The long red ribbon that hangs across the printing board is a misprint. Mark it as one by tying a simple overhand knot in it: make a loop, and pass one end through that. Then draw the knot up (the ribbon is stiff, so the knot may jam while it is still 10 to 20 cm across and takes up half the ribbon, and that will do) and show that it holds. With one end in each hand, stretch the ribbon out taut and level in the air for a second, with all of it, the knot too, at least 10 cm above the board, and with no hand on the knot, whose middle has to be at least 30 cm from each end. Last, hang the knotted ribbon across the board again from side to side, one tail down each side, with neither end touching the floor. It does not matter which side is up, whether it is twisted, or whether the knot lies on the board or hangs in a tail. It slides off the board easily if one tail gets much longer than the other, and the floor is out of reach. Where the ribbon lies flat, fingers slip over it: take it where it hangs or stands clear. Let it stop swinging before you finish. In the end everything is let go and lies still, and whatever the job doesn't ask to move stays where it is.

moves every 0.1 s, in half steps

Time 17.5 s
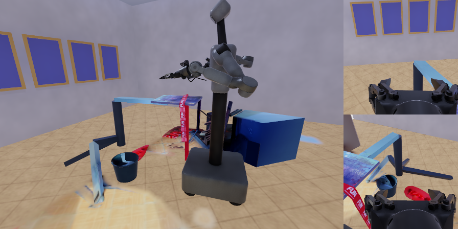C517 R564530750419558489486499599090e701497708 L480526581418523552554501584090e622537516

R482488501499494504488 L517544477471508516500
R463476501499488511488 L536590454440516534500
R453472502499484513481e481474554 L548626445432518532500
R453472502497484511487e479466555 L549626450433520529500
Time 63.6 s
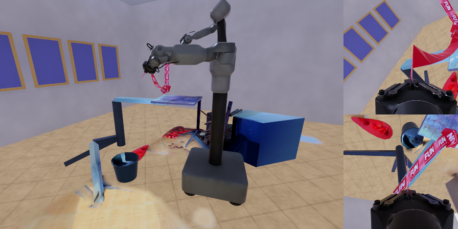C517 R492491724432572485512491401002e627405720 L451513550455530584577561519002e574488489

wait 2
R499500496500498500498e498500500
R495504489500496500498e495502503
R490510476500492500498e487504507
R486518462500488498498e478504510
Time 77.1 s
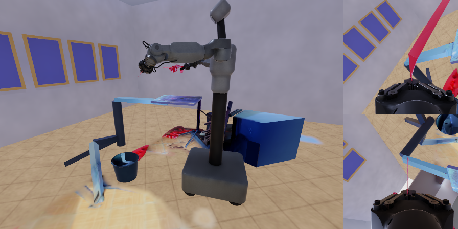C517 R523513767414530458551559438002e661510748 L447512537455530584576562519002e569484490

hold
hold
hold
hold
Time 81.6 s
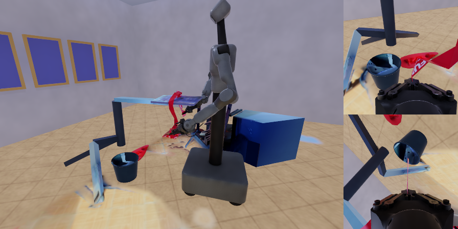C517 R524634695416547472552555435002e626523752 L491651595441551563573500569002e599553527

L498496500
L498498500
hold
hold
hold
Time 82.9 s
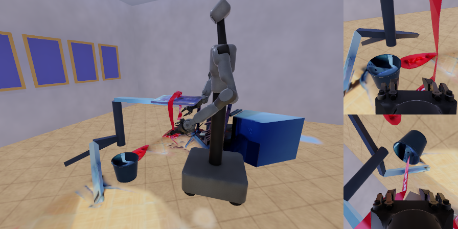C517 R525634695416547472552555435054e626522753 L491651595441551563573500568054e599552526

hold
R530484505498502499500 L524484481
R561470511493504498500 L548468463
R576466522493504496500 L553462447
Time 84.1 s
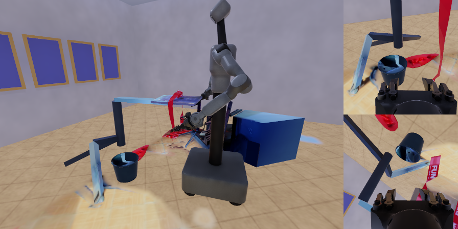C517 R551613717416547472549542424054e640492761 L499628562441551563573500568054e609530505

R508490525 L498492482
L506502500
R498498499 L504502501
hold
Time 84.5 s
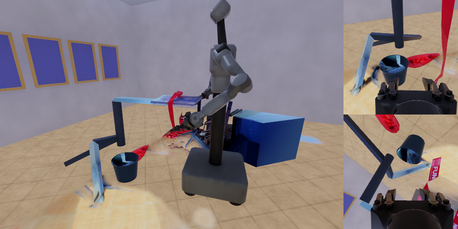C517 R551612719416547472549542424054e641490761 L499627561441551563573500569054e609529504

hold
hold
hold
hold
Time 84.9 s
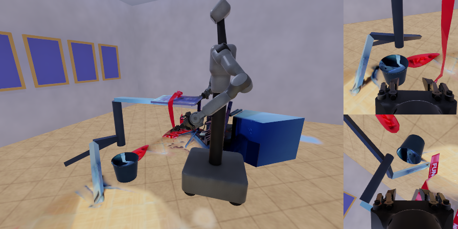C517 R551612719416547472549542424054e641490761 L499627561441551563573500569054e609529504

hold
hold
hold
hold
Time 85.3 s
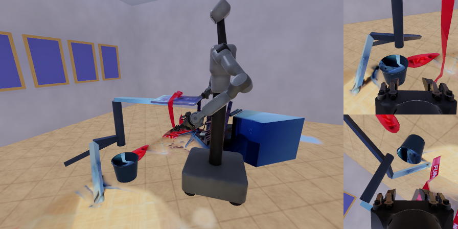C517 R551612719416547472549542424054e641490761 L499627561441551563573500568054e609529504

hold
hold
hold
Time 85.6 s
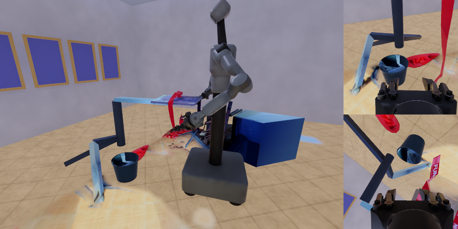C517 R551612719416547472549542424054e641490761 L499627561441551563573500568054e609529504

hold
hold
hold
hold
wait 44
done
